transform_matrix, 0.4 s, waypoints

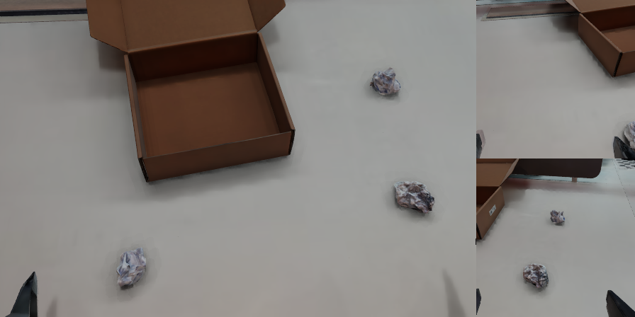R 258 -272 132, 95 19 -24, 19 -98 -2, 88. L 250 265 116, 94 -12 -33, -13 -99 -1, 88. Camera 76 24 600, 53 -3 -85, -5 -100 0
right matrix: 0.241 0.190 0.952 0.258 0.027 -0.982 0.189 -0.272 0.970 -0.020 -0.242 0.132; gripper: 0.088
left matrix: 0.325 -0.134 0.936 0.250 -0.055 -0.991 -0.123 0.265 0.944 -0.011 -0.330 0.116; gripper: 0.088

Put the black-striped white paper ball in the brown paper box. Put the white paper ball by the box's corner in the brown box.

right matrix: 0.561 0.405 0.722 0.303 0.273 -0.914 0.301 -0.254 0.781 0.028 -0.624 0.106
left matrix: 0.658 -0.343 0.670 0.264 -0.267 -0.939 -0.218 0.200 0.704 -0.035 -0.709 0.094
